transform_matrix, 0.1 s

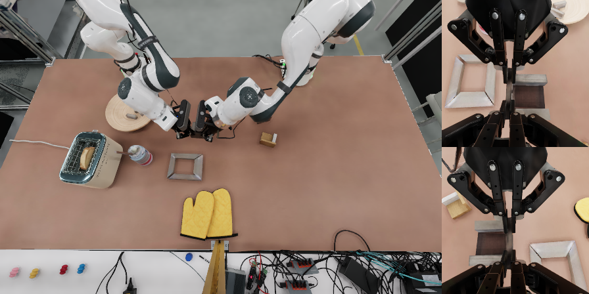R 473 -119 179, 4 46 -88, 100 -8 1, 9. L 478 -64 179, -6 -50 -86, -100 8 2, 9. Camera 828 28 931, -35 -1 -94, 0 100 -1
right matrix: 0.065 0.997 0.044 0.473 0.882 -0.078 0.465 -0.119 0.467 0.008 -0.884 0.179; gripper: 0.009
left matrix: -0.064 -0.996 -0.057 0.478 -0.861 0.084 -0.502 -0.064 0.505 0.017 -0.863 0.179; gripper: 0.009

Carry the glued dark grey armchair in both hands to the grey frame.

right matrix: 0.053 0.998 0.030 0.478 0.866 -0.061 0.495 -0.156 0.496 0.000 -0.868 0.183; gripper: 0.000
left matrix: -0.050 -0.998 -0.028 0.483 -0.866 0.058 -0.497 -0.103 0.497 0.000 -0.868 0.181; gripper: 0.000
